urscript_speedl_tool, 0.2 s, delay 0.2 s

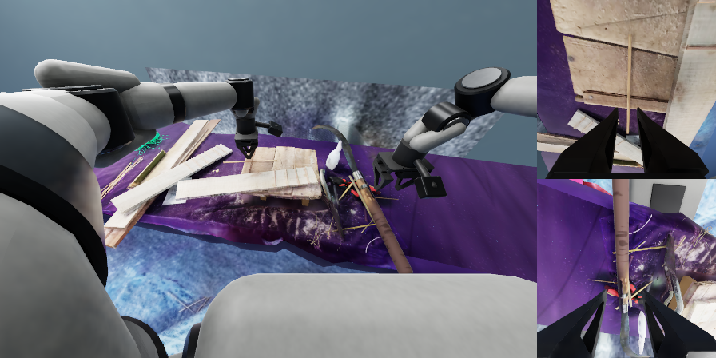R 313 377 339, -2 100 -2, -100 -2 -5, 55. L -71 396 510, 0 100 0, 4 0 -100, 28. Base. Camera 504, -1 71 70, 100 1 0

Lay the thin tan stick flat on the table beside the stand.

speedl(in_tool([0.012, -0.008, 0.002, 0.03, 0.03, 0.00]), a=5) # right
rq_move(96) # right
speedl(in_tool([0.000, 0.000, 0.000, 0.00, 0.00, 0.00]), a=5) # left
rq_move(175) # left
set_base([0.000, 0.000, 0.00])
